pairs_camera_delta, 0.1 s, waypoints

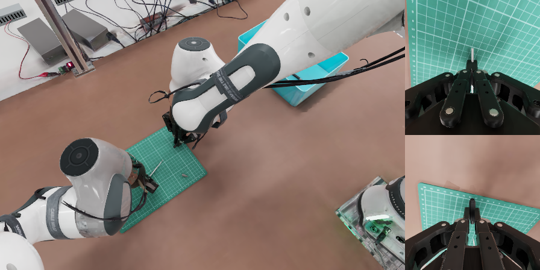R -77 21 818, -17 62 76, 77 57 -29, 9. L -166 131 775, 12 26 96, -82 -52 25, 2. Camera 764, 0 -47 -88

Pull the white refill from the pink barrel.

R: position x=+5 y=-1 z=-4 rotation rx=-0.5 ry=-0.4 rz=-1.2 grip=-9 | L: position x=-2 y=+7 z=-13 rotation rx=-0.4 ry=+1.4 rz=+0.4 grip=-2
